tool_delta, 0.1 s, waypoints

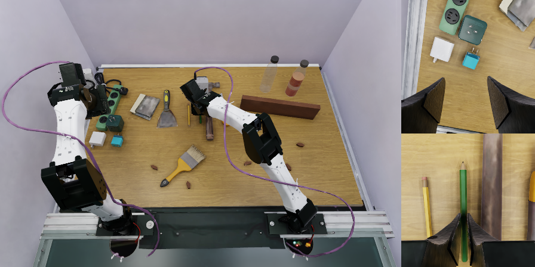R -5 912 652, -1 73 68, 100 -1 3, 8. L -372 741 513, -15 83 54, 96 0 27, 57. Camera 942, 0 87 50, 100 0 0

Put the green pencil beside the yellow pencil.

R499502506496504501513 L500500500500500500499
